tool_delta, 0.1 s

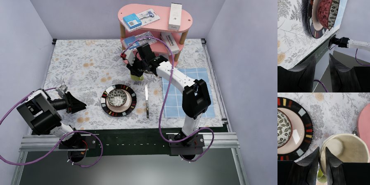R -22 816 549, -66 69 30, 34 -7 94, 11. L -289 869 361, 82 41 41, 36 -91 20, 24. Camera 970, 2 89 46, 100 -2 0

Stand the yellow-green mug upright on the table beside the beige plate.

R533489558513504488489 L500500500500500500501
